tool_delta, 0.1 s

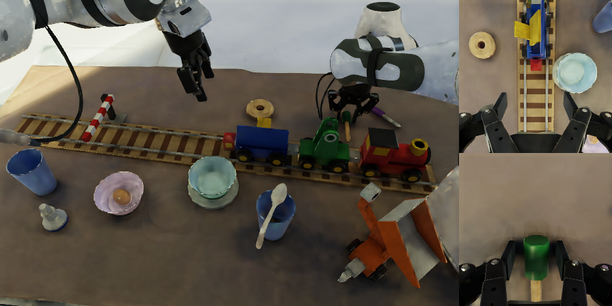R 334 694 700, 0 100 -1, 99 -1 -17, 46. L -66 478 585, 25 97 -4, -17 1 -99, 79. Camera 705, -2 77 63, 100 3 0

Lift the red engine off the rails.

R502500499500500500499 L500500500500500500499
